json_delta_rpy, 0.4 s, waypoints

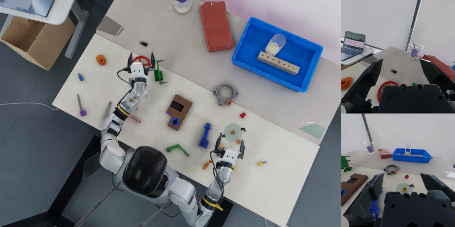R 268 -246 150, 97 14 -18, 14 -99 1, 82. L 441 233 180, 92 39 -4, 39 -91 12, 82. Camera 49 -72 1468, 16 7 -98, 40 -91 0

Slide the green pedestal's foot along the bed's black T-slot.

{"right": {"position": {"x": 0.3, "y": 0.8, "z": 0.7}, "rotation": {"roll": -0.4, "pitch": 0.0, "yaw": -0.6}}, "left": {"position": {"x": -0.3, "y": -43.9, "z": -8.0}, "rotation": {"roll": -0.9, "pitch": 5.0, "yaw": 3.7}}}
